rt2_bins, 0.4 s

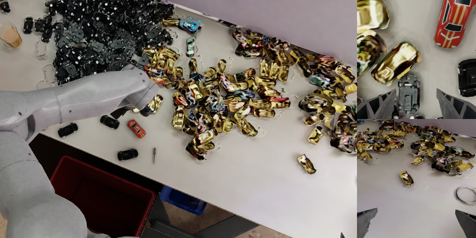R 252 -397 192, 75 32 -58, 39 -92 -1, 78. L 394 314 54, 10 29 -95, -96 27 -2, 41. Camera 94 12 1099, 28 12 -95, 38 -93 0

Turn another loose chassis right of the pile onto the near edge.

0 128 128 128 128 128 128 0 135 129 127 136 129 119 120
